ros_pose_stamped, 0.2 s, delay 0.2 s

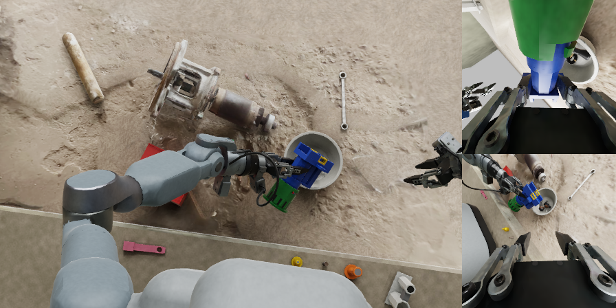R 376 -356 307, -3 50 -87, 74 -58 -36, 54. L 388 -106 147, 15 -87 -48, 50 48 -72, 44. Camera 100 44 1551, 21 3 -98, 14 -99 0
right_pose: {position: {x: 0.3759, y: -0.3556, z: 0.3073}, orientation: {x: -0.883, y: -0.392, z: -0.092, w: 0.242}}
right_gripper: {position: 0.0544}
left_pose: {position: {x: 0.3879, y: -0.1060, z: 0.1474}, orientation: {x: 0.187, y: 0.839, z: -0.473, w: 0.195}}
left_gripper: {position: 0.0441}

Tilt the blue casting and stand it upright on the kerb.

right_pose: {position: {x: 0.3759, y: -0.3556, z: 0.3073}, orientation: {x: -0.883, y: -0.392, z: -0.093, w: 0.243}}
right_gripper: {position: 0.0552}
left_pose: {position: {x: 0.3986, y: -0.0992, z: 0.1482}, orientation: {x: 0.359, y: 0.860, z: -0.296, w: 0.210}}
left_gripper: {position: 0.0000}
